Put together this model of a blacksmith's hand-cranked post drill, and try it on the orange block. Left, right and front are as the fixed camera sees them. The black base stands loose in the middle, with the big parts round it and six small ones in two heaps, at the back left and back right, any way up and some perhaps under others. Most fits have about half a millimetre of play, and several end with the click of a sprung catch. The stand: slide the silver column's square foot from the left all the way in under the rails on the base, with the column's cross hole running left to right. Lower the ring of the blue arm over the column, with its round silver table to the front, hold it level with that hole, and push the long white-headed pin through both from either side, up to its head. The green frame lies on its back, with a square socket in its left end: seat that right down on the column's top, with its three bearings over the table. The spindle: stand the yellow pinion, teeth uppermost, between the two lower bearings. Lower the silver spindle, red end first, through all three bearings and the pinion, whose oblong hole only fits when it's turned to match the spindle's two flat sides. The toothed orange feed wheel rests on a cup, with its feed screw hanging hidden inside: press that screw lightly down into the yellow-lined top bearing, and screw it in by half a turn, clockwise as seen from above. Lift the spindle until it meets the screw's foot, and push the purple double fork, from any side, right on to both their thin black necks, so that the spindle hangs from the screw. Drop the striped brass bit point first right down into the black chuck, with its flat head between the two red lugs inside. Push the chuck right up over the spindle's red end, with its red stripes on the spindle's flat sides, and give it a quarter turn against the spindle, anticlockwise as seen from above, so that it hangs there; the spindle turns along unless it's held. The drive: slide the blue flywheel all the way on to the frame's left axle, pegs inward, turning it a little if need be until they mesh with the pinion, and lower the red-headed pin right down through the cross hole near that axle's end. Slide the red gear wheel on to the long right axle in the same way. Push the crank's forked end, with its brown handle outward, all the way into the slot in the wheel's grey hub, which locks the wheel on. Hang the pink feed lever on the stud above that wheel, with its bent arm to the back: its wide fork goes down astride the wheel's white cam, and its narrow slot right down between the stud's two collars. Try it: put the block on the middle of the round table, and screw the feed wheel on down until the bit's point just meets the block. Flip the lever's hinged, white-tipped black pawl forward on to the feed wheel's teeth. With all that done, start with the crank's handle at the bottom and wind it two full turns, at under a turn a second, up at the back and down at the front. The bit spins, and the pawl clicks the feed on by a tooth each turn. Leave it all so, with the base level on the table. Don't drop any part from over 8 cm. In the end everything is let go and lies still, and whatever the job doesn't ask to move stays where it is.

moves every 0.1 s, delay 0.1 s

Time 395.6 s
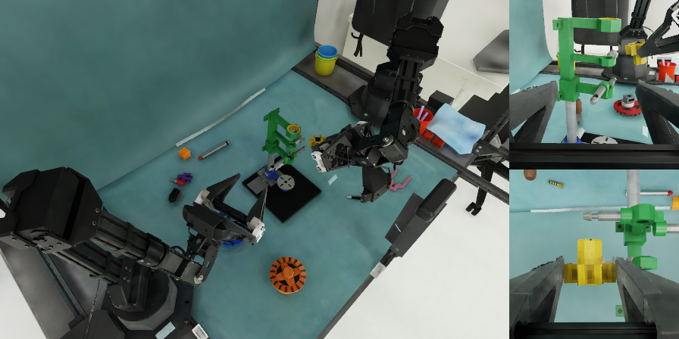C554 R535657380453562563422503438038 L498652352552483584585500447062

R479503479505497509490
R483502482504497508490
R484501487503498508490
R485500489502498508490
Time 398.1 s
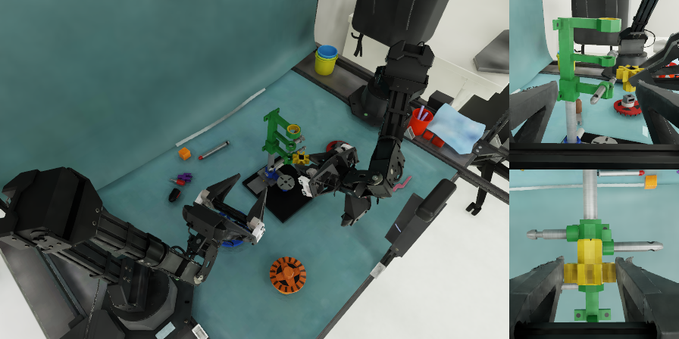C554 R526663374442549566424499435038 L498652352552483584585500447062

hold
R498500501
R496500503
R493500506501501500490
R492500507
R491499508
R490499509
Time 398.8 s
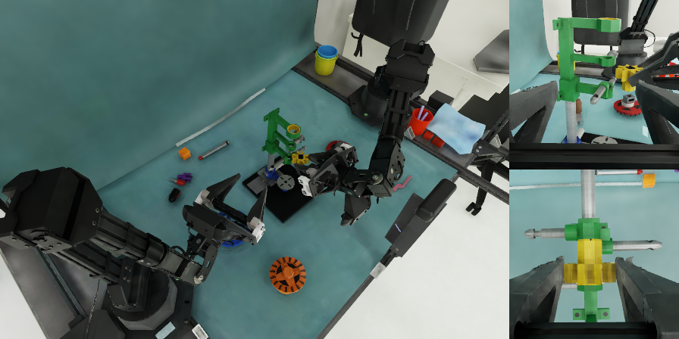C554 R526663375442548565425499434038 L498652352552483584585500447062

R490498509
R491499508
R492500508
R493500508501502500490
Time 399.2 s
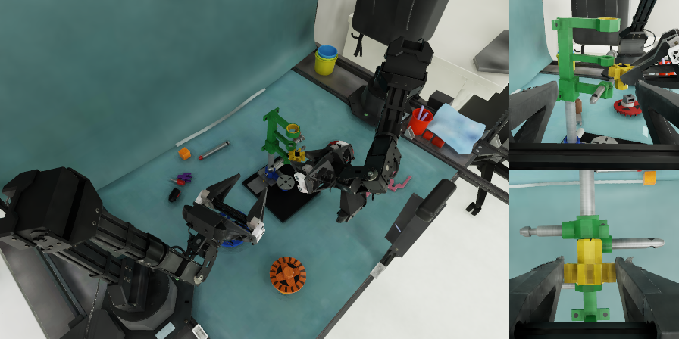C554 R524663376442548566425498434038 L498652352552483584585500447062

R496501506
R499501504501501499490
R500502503
R499501503
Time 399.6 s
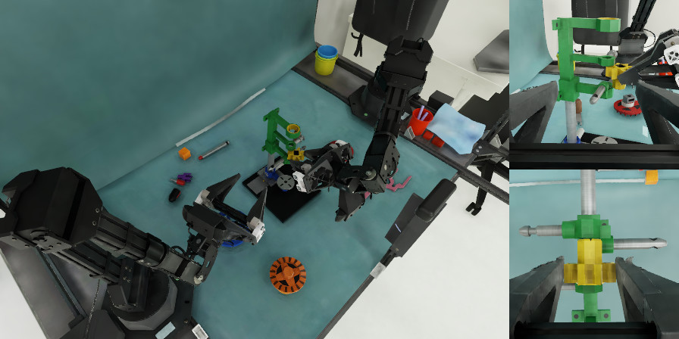C554 R524663377442548566424499435038 L498652352552483584585500447062

R498500503
R498500503
R499500502
R499501502
R499501502
R499500502
R498500501
R498500501
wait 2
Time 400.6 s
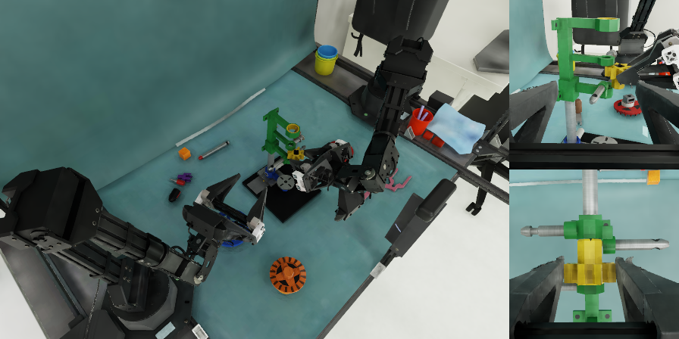C554 R523663378443548566424499435038 L498652352552483584585500447062

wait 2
R497501502
R495501504499500500490
R494501505
R494500505
R495500505
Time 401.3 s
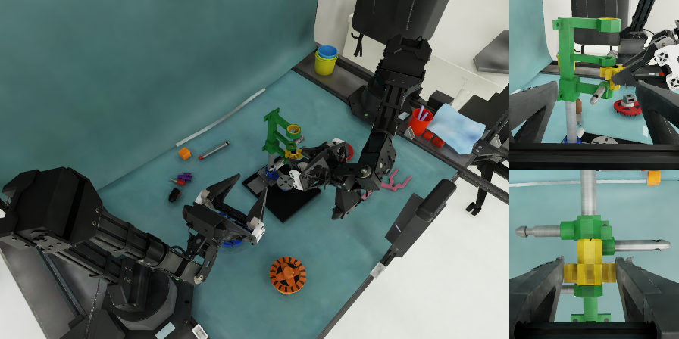C554 R521663379443548566424500435038 L498652352552483584585500447062

R496500506
R497500505
R497500505
R497500505
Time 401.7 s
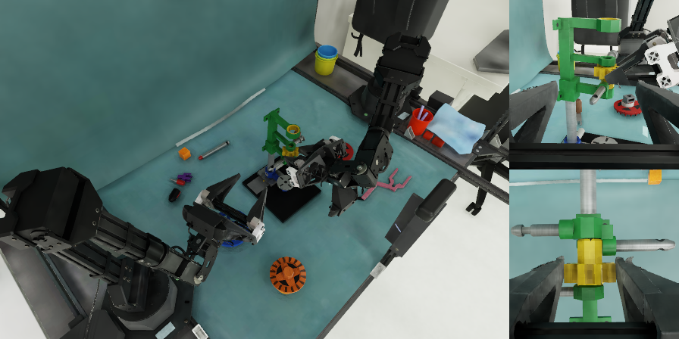C554 R520663381443549566424500435038 L498652352552483584585500447062

R500500502
hold
hold
R502500500
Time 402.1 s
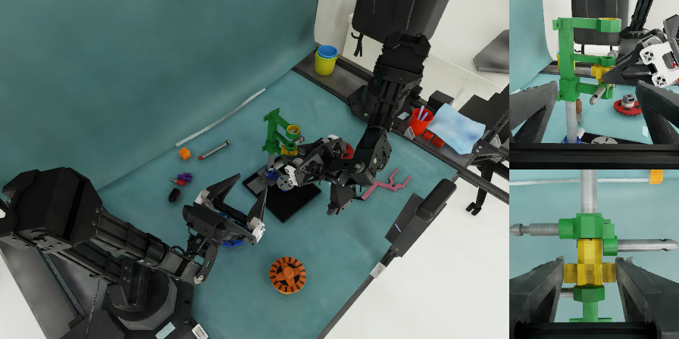C554 R520663381443549566424500435038 L498652352552483584585500447062

hold
hold
hold
R501500499
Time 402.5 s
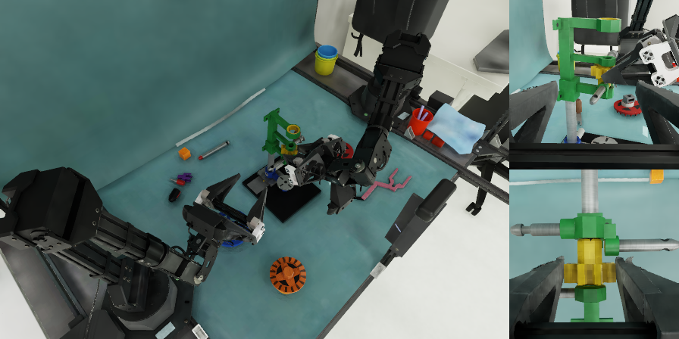C554 R520663382443548567424500435038 L498652352552483584585500447062

R501500499
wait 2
R501500498
R501501497501500500490
R502501498
R502501497
R501501497
R501502497
R500502497
R500502497
